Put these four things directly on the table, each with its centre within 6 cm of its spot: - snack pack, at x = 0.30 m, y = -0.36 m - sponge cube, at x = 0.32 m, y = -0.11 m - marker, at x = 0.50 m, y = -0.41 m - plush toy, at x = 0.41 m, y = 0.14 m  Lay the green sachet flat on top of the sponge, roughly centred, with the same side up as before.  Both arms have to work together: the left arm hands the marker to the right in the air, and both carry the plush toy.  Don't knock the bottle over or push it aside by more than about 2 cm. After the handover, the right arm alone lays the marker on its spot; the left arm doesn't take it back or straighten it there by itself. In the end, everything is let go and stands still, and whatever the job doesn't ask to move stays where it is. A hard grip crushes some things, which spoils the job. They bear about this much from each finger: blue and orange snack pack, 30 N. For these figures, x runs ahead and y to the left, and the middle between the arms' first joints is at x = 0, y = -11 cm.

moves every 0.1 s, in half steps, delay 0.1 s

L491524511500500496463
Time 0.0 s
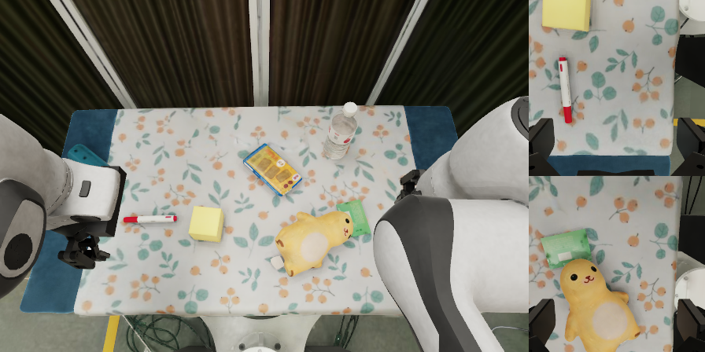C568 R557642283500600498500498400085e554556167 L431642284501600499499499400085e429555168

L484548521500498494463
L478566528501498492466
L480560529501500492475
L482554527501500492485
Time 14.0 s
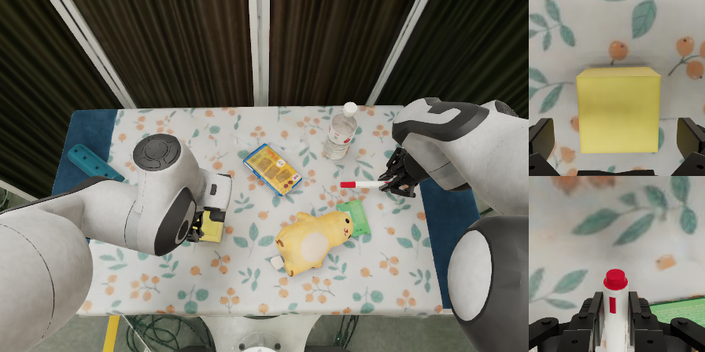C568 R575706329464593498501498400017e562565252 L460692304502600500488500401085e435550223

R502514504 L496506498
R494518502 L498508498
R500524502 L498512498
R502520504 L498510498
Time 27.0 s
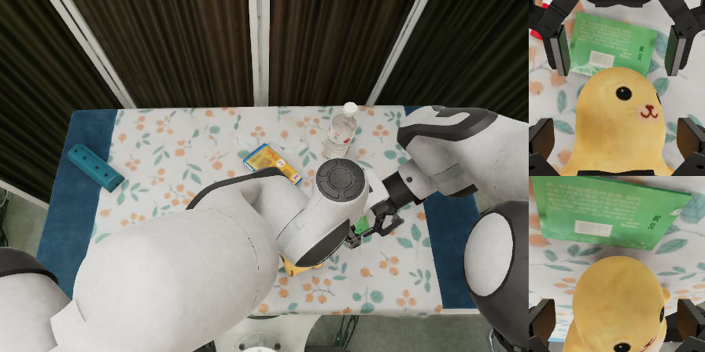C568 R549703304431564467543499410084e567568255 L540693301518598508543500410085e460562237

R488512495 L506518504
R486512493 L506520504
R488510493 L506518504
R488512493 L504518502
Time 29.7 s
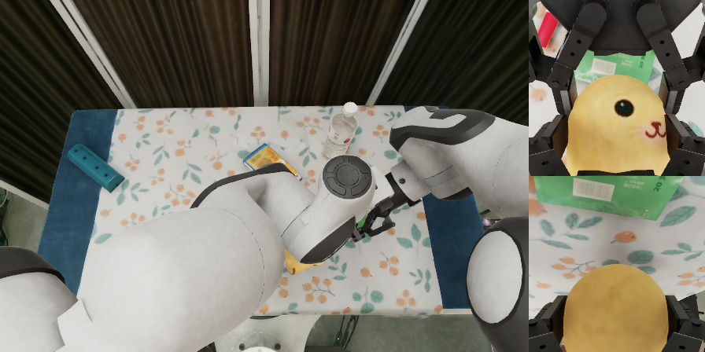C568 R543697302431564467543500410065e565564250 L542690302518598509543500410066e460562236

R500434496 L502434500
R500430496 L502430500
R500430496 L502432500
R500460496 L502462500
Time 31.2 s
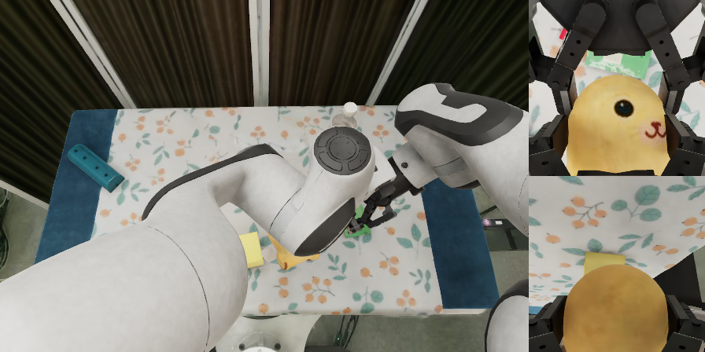C568 R536681303431564466543499410065e561557240 L535673303518598508543500410065e451555227

R433498505 L437500507
R431502505 L435502509
R429504507 L433506511
R429506507 L433508509
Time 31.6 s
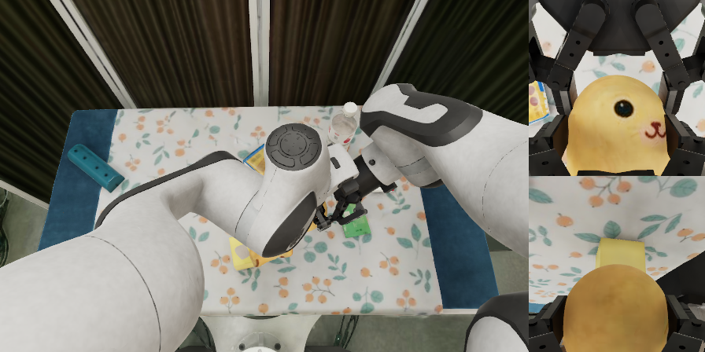C568 R522681305431564466543499410065e557557240 L520674305518598508543500410065e446552223

R431508507 L435508511
R431508507 L433508511
R431508509 L433510511
R431510509 L433510511
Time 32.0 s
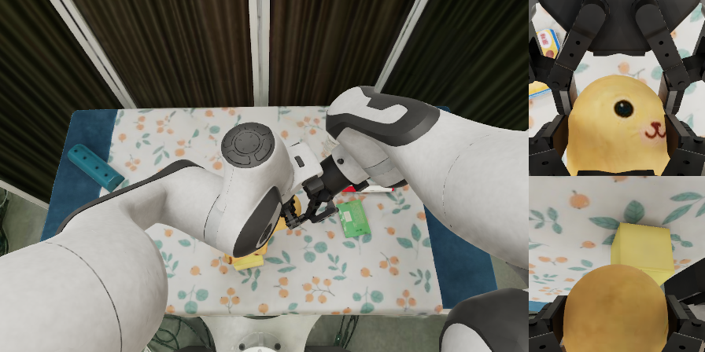C568 R507683306431564466543499410065e554558242 L506676306518598508543500410065e442551220

R431510509 L433512511
R431510509 L433512511
R431512507 L435512511
R431512507 L435512511
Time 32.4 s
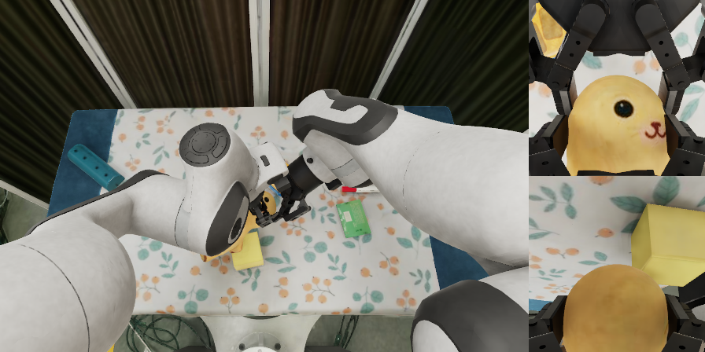C568 R493686308431564466543499410065e550560246 L492679308518598508543500410065e439550219

R431512509 L435512511
R431510509 L433510511
R431510509 L433510511
R431512509 L435512511
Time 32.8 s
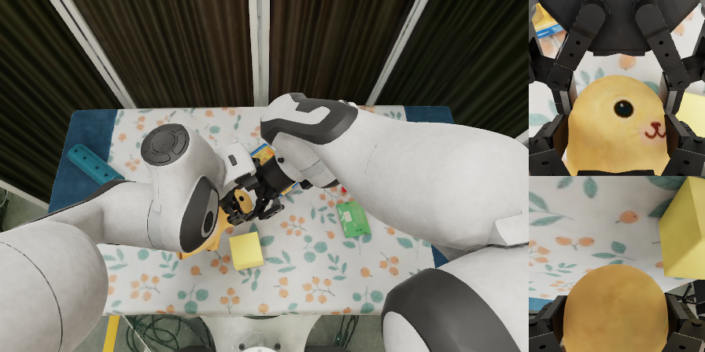C568 R479689310431564466543499410065e546563250 L478682310518598508543500410065e436549219

R431512509 L435512511
R431512509 L435512511
R431512509 L435512513
R431512509 L435512513
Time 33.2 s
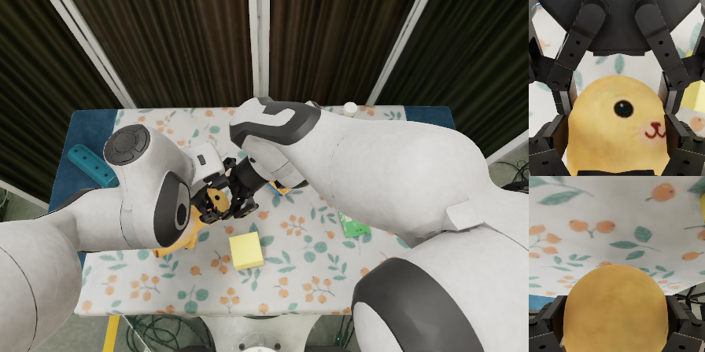C568 R465692311431564466543499410065e541567254 L464684311518598508543500410065e434549219

R433516509 L435514513
R433516509 L437516511
R461510507 L463510509
R476520504 L477520508
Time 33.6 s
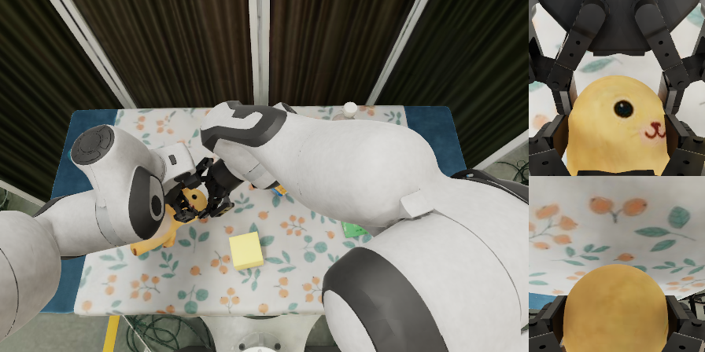C568 R452695313431564466543499410065e536573259 L451688313518598508543499410065e433550222

R484530505 L485528507
R476538504 L477536506
R482520505 L485518507
R496510504 L497510508
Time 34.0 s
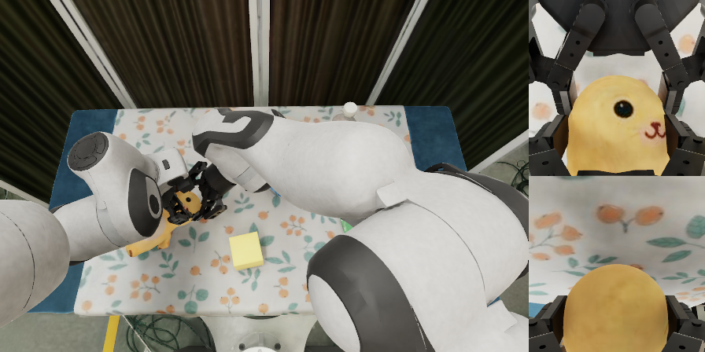C568 R448701313431564466544499410065e534577262 L446694313518598508543499410065e433552227

R502514502 L504514504
R500522500 L504522502
R500520502 L502518504
R498512504 L500512506
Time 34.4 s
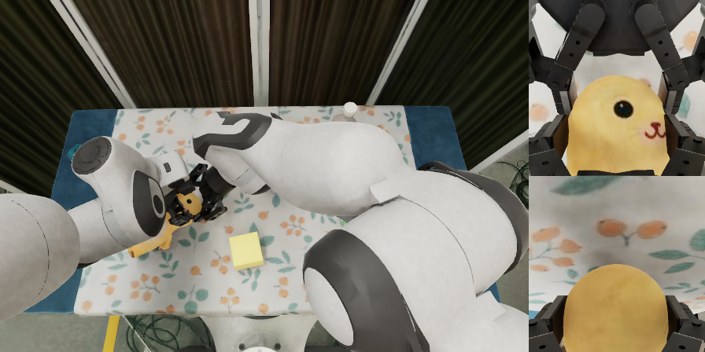C568 R448704313431564466544499410065e533579264 L447697313518598508543499410065e434553230

R498512502 L500510504
R498514502 L500514504
R500514502 L502514504
R500508504 L502506506
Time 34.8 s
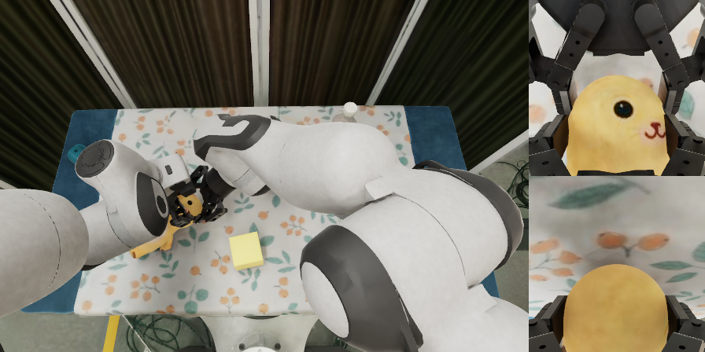C568 R448707313431564466544499410065e533581265 L446700313518598508543499410065e435554233

L502500506
L502498504
L502498504
hold
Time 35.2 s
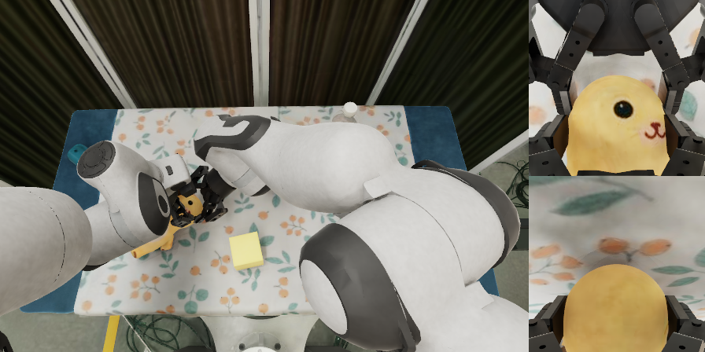C568 R448708313431564466543499410065e533581265 L446700314518598508543500410065e435554234

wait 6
R498498498500500500520 L500498500500500498521
R498498498500500500520 L500498500500500498521
R519480508500500500520 L500492500500500500520
R544466523502502498513 L498486498500500500511
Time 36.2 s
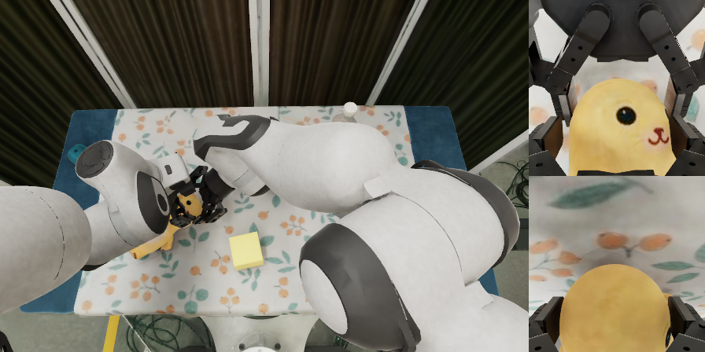C568 R447707313430563466544499410076e534581265 L446700314519598509543500410079e435554233

R560452529502502498505 L496480494
R556456524 L495478490
R557470516502496496500 L495480490
R563474513504492496500 L497482492
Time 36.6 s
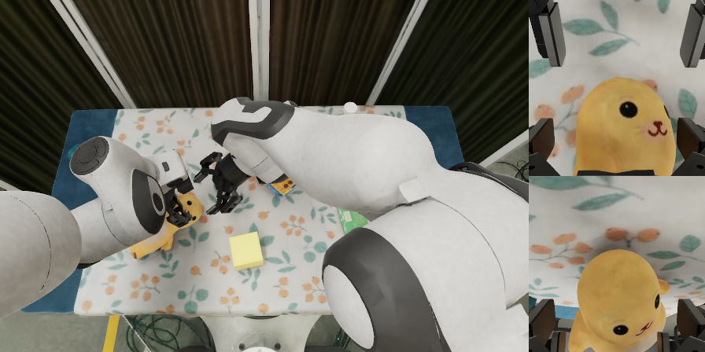C568 R457698318430564467543500410085e538575262 L446697314519598509543500410085e434553230

R572488505511482493500 L497482492
R572498497517476489500 L497482492
R571508491519474487500 L495482492
R571508491519474489500 L495482492
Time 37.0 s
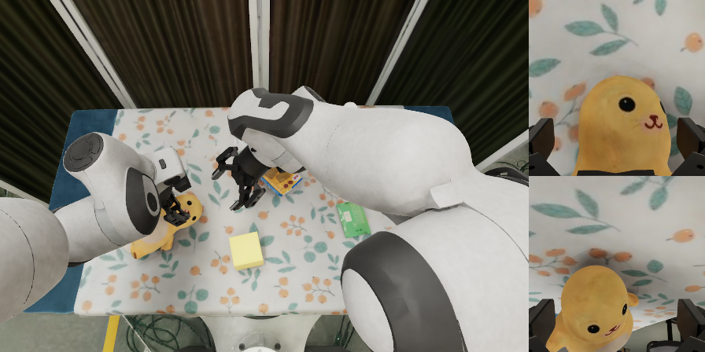C568 R471696318439570463555505417085e542571259 L445693314519598509543500410085e433551227

R575510494519474489500 L495482492
R575510496517476491500 L497480490
R573508494517476491500 L495480490
R575508496519474489500 L495482490
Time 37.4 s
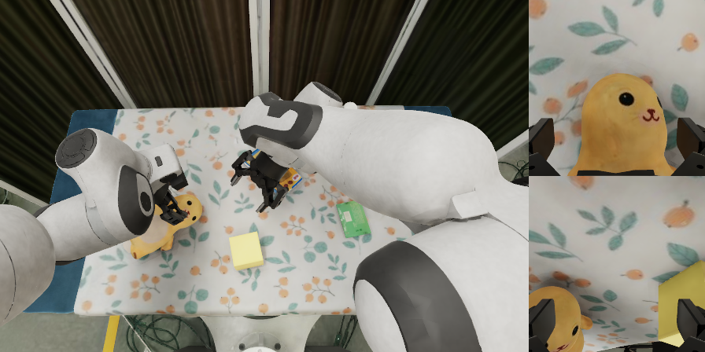C568 R486698316450578462571511430085e543568256 L445689314519598509543500410085e432550224

R573508494521474490500 L495482492
R573508494519476489500 L495482492
R575510494519476489500 L495482492
R575510496519474489500 L495482492
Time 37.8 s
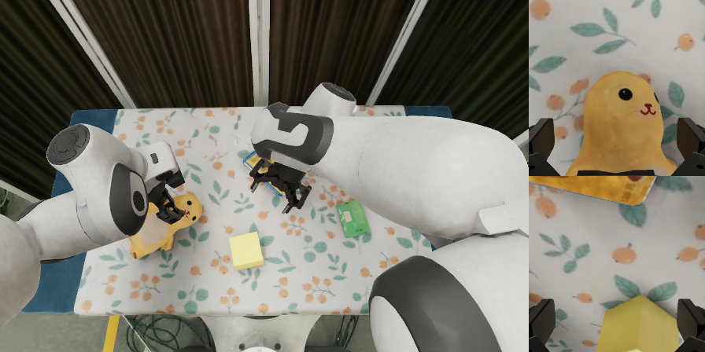C568 R500699315463586465584515447085e545564251 L444686314519598509543501410085e431549220

R573508496519476491500 L497482492
R573506494519476491500 L497482492
R575506496519474489500 L497482492
R573508494519474489500 L497482492
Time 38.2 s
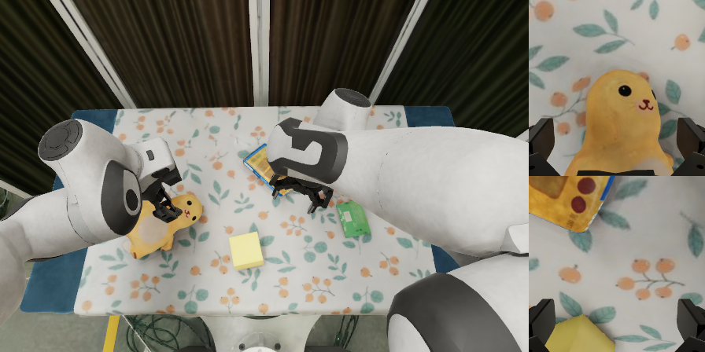C568 R515701313474592470593515466085e547561247 L443682313519598509543500410085e430549216

R571508493519476489500 L497480492
R575508494521476492500 L497480492
R575506496521474490500 L497482492
R573506496519474489500 L498482494
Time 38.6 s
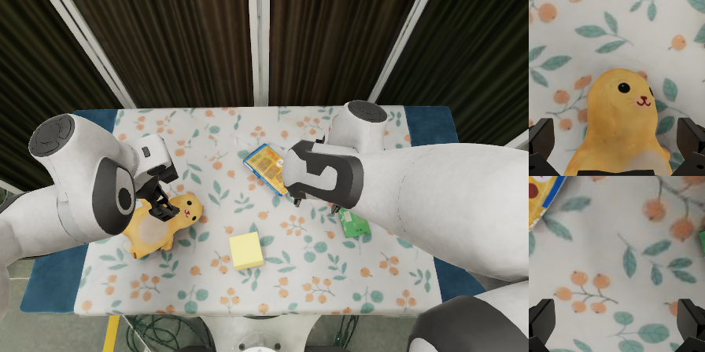C568 R530703312485597479598512486085e549558243 L443678313519598509543501410085e429548213

R571506495519476489500 L498482494
R569506495519476491500 L498482494
R544504497512486495500 L498490494
R536504497508490495500 L498492494
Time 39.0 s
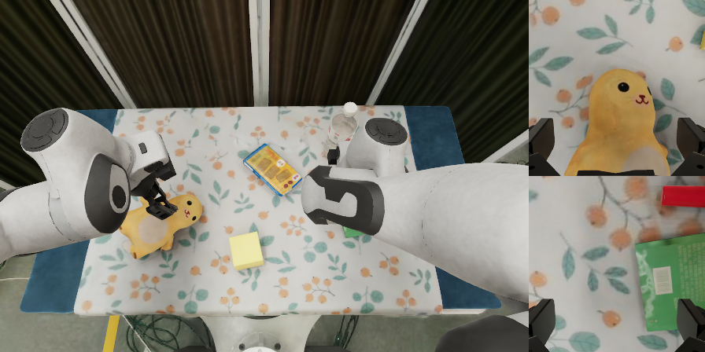C568 R543704310494599489600506504085e552556239 L443675313519598509543500410085e428548210

R536502503508486495500 L500492494
R544502499510488495500 L500488494
R534502499508492497500 L500490494
R520506502506492498500 L498494494
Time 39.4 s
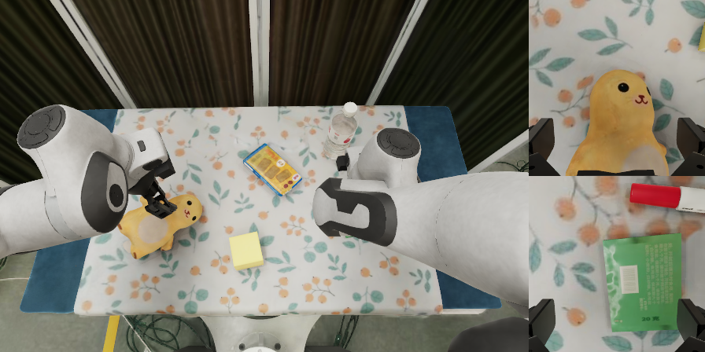C568 R550705310498600494599503513085e553555238 L443673313519598509543500410085e428548209

R516510501506494498500 L498494494
R516512503506494496500 L498494494
R514512503504494496500 L501494492
R512510505504496498500 L500494494
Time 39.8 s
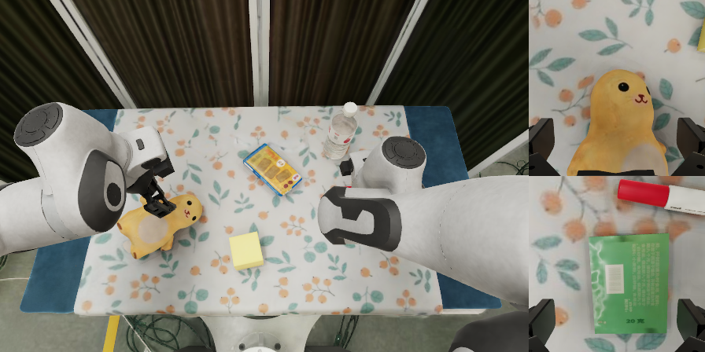C568 R553707309499600497598501518085e554556238 L443672313519598509543500410085e428548208

R514510505506496498500 L500494494
R514510503506496498500 L498494494
R508506501 L499498492
R504500504 L498500494
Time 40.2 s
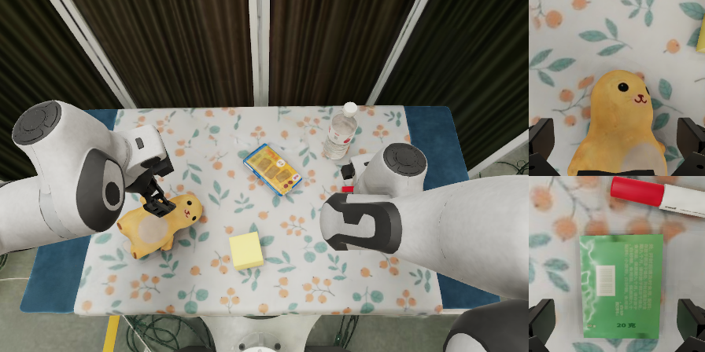C568 R555709309500600500598500520085e554556240 L443671313519598509543500410085e428548208

R504498506 L498500494
R504498506 L498500494
R504498504 L500500494
R504498504
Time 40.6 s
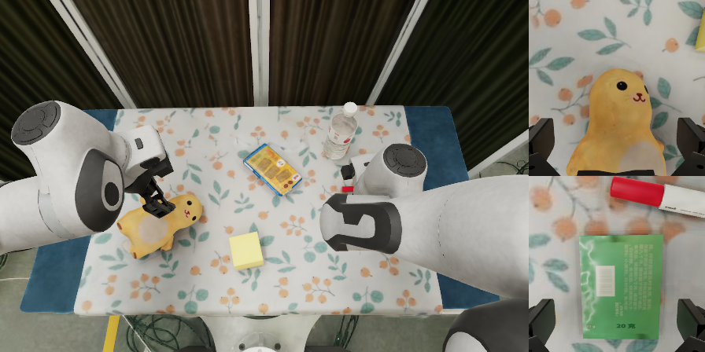C568 R555709309500600500598500520085e554556240 L443671313519598509543500410085e428548207

R504498504
hold
hold
hold
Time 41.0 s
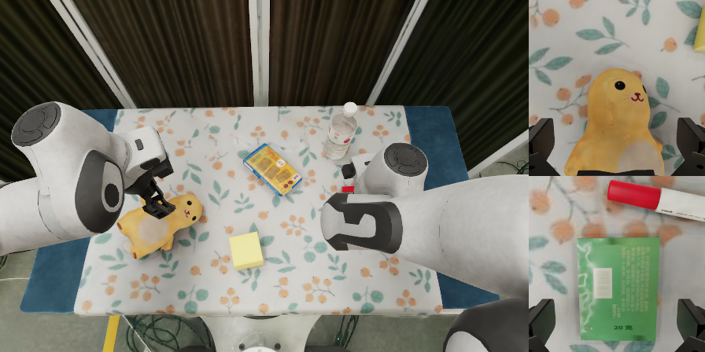C568 R555709310500600500598500520085e554557240 L443671312519598509543500410085e428548207

hold
R500506500500500500495
R500512500500500500495
R502518500
R502518502
R502514502
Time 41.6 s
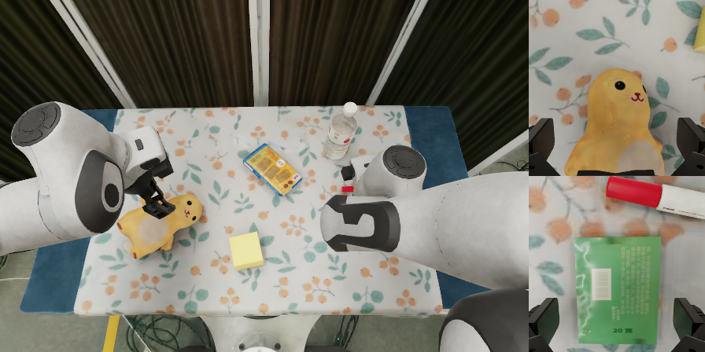C568 R555711309500600500598500520080e554557242 L443671312519598509543500410085e428548207

R500514502
R498516502
R498516502
R498514502
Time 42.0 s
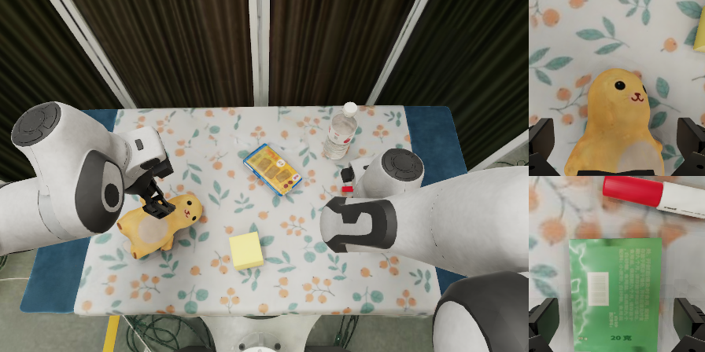C568 R556714309500600500598500520080e554559244 L443671312519598509543500410085e428548207

R498514502
R498516502
R498516502
R498514502
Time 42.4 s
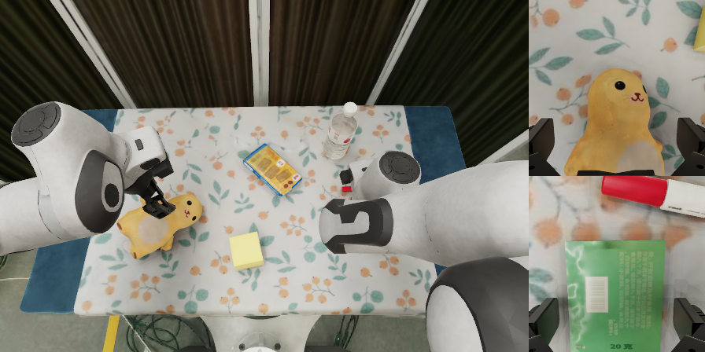C568 R556717309500600500598500521080e554561247 L443671312519598509543500410085e428548207

R498512502
R498510502
R498510502
R500500500
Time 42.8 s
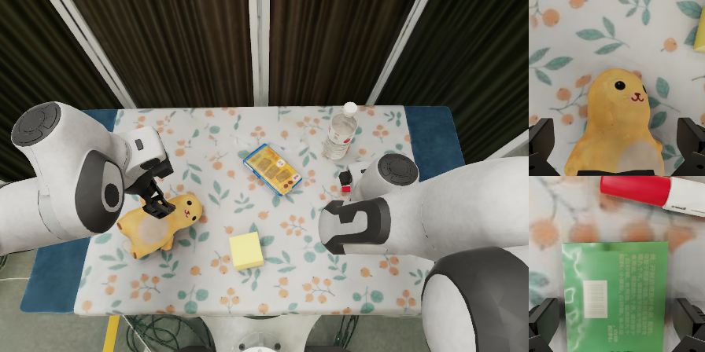C568 R556719309500600500598500520080e554562249 L443671312519598509543500410085e428548207

hold
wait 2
R500500500500500500465
R500500500500500500465
R500500500500500500468
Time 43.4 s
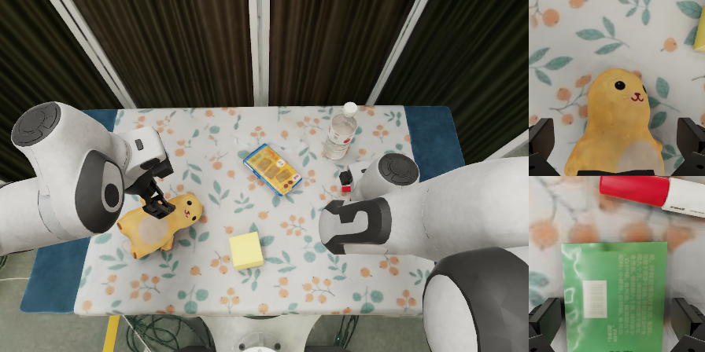C568 R556718310500600500598500520073e554561248 L443671312519598509543500410085e428548207

R498500496500500500476
R498500498500500500481e498500498
R498498500500500500481
R498476498500500500481
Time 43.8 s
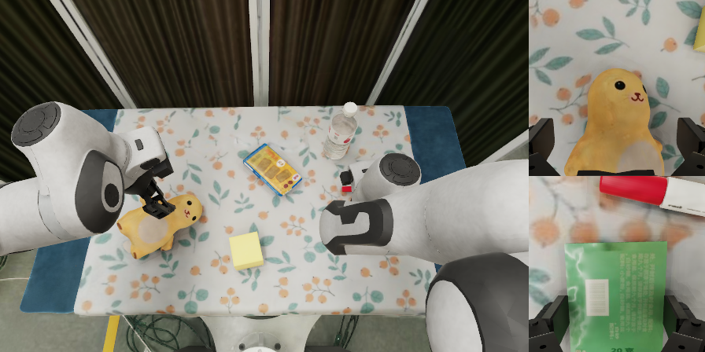C568 R556717309500600501598500521064e554560247 L443671312519598509543500410085e428548207

R498456498
R498440498
R498442498
R500470498
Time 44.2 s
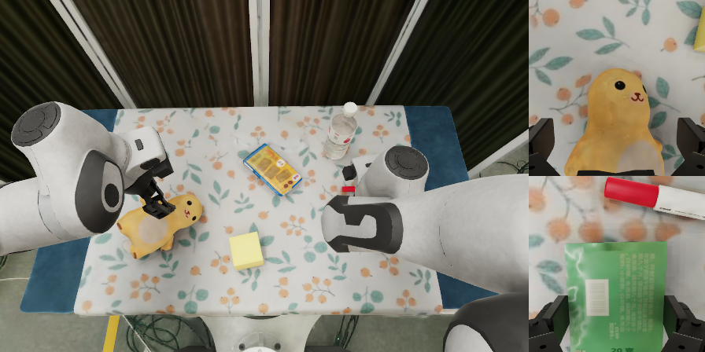C568 R556709309500600501598500521064e554557240 L443671312519598509543500410085e428548207

R500492496
R498506496
hold
hold
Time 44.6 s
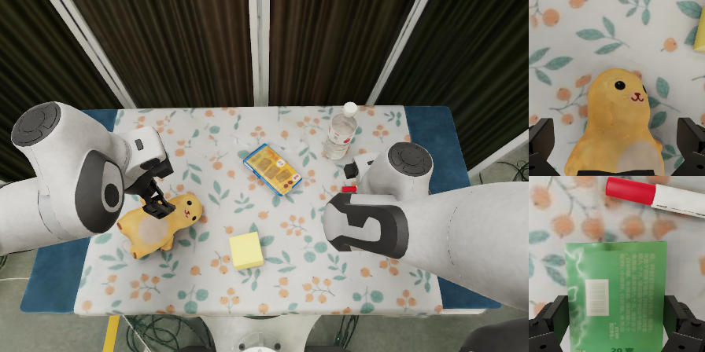C568 R556706309500600500598500521064e554555237 L443671312519598509543500410085e428548207

hold
hold
R475492492
R449486484
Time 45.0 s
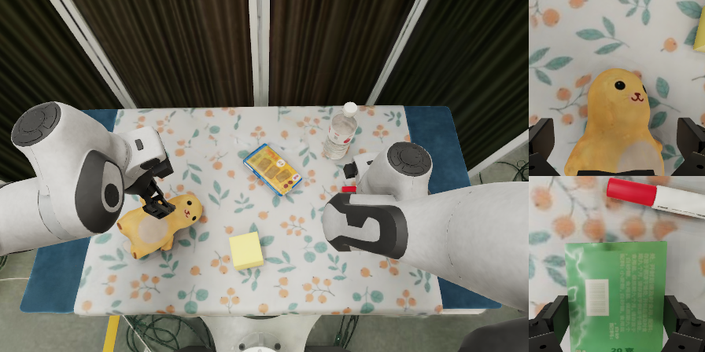C568 R555706309500600501598500521064e554555236 L443671312519598509543500410085e428548207

R432482477
R436484477
R443486480
R440486477
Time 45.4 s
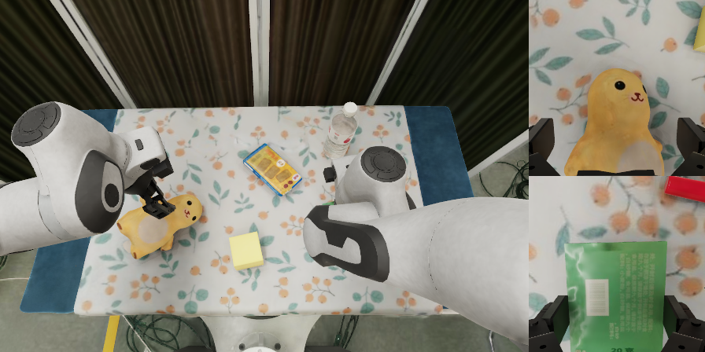C568 R542703305500600501598500521064e551553232 L443671312519598509543500410085e428548207

R438486477
R440486477
R441486479
R440484477
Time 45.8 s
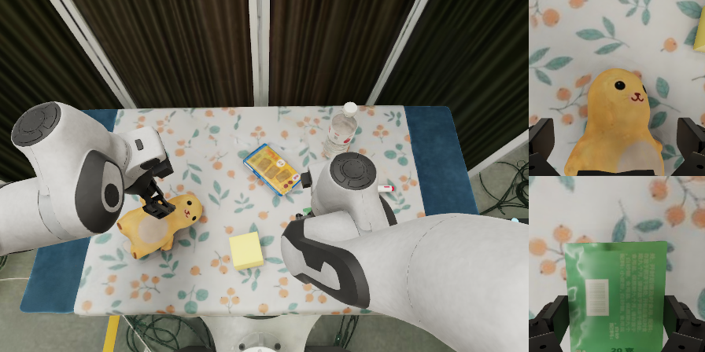C568 R530700301500600501598500521064e548551227 L443671312519598509543500410085e428548207

R440484477
R442484477
R441486479
R439486479
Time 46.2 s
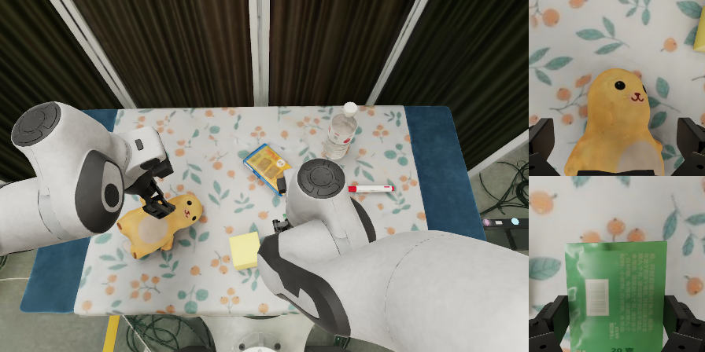C568 R517697297500600501598499521064e546550223 L443671312519598509543500410085e428548207

R437486479
R437484479
R439484479
R439484479
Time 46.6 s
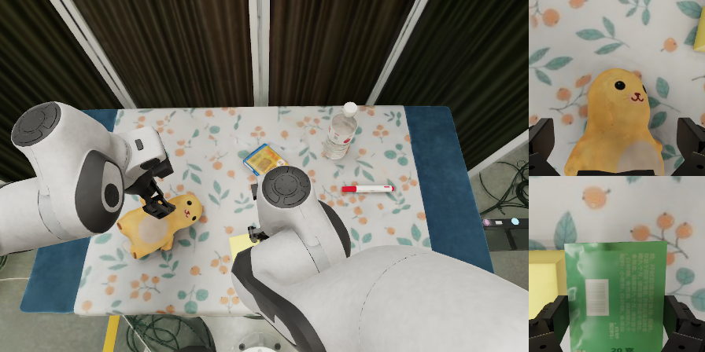C568 R504694293500600501598499521064e544550220 L443671312519598509543500410085e428548207

R439486479
R439486479498500500490
R463492487
R469504490
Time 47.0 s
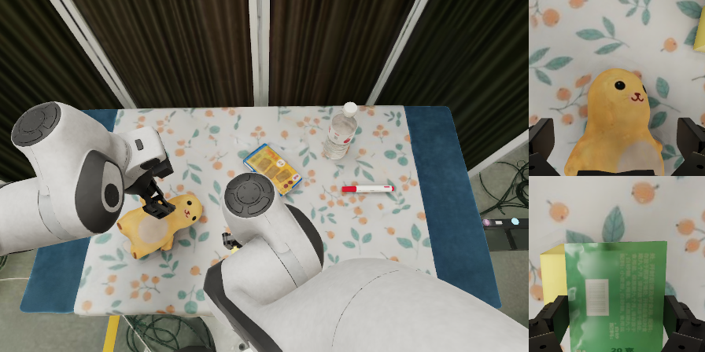C568 R492691289500600501598499521064e542550219 L443671312519598509543500410085e428548207

R471512490
R461514487
R476518494
R496522502
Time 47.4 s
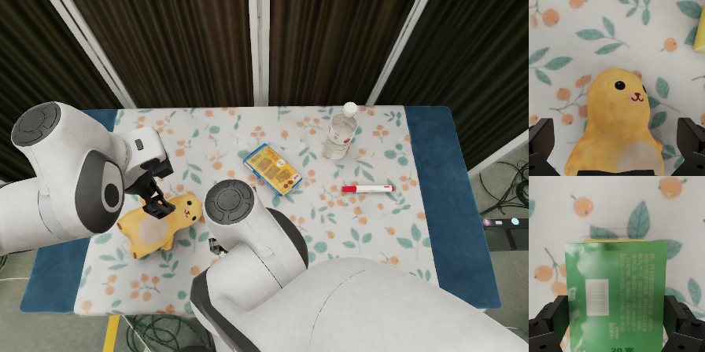C568 R486692286500600500598499521064e540551221 L443671312519598509543500410085e428548207

R502524502
R498518502
R498514500
R498516500
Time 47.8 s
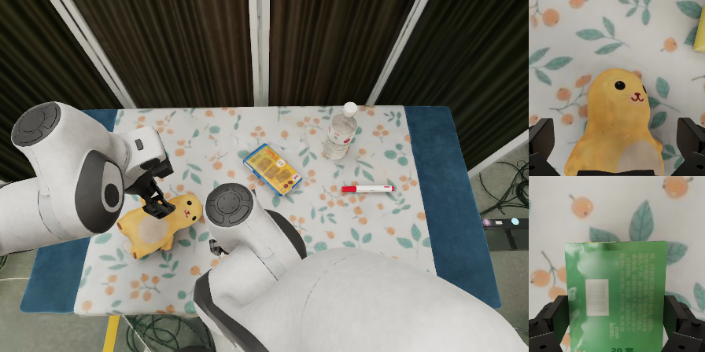C568 R486696286501600500598499521064e539552224 L443671312519598509543500410085e428548207

R498518500
R498516502
R498508502
hold
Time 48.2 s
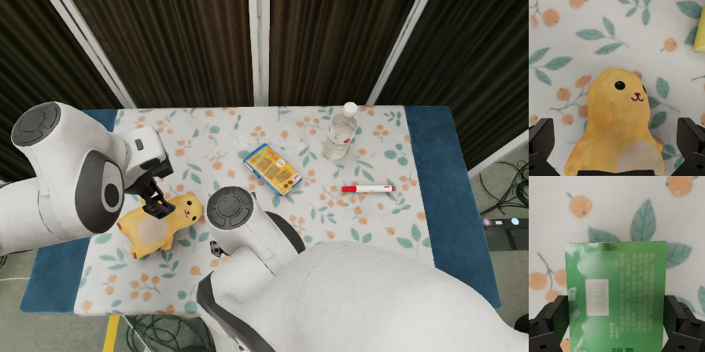C568 R486699286500600500598500521064e538553227 L443671312519598509543500410085e428548207

hold
hold
hold
R500500498500498500521
R500500500500498500521
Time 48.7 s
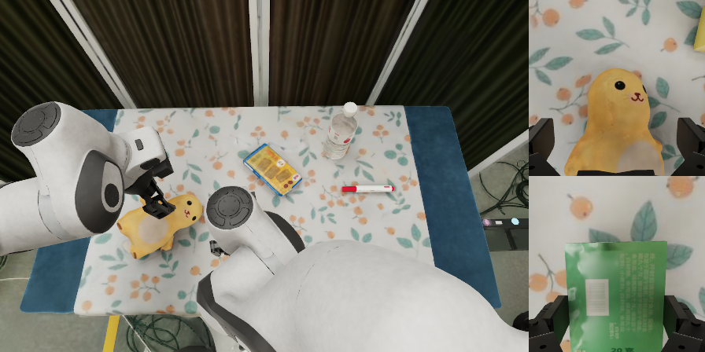C568 R485699286500600500598500521064e538553227 L443671312519598509543500410085e428548207

R502474502500500500521
R504446506500500500513
R510452531500492500505
R516480549498482500500
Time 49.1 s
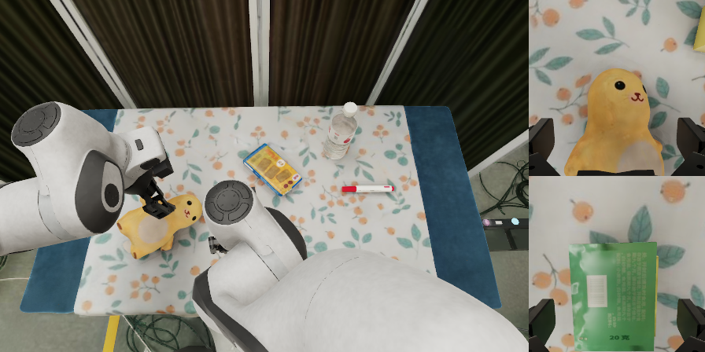C568 R486693288501600501597499522085e539552224 L443671312519598509543500410085e428548207

R523516564498482500500
R523518566498482500500
R517512561500482500500
R517512561500482500500
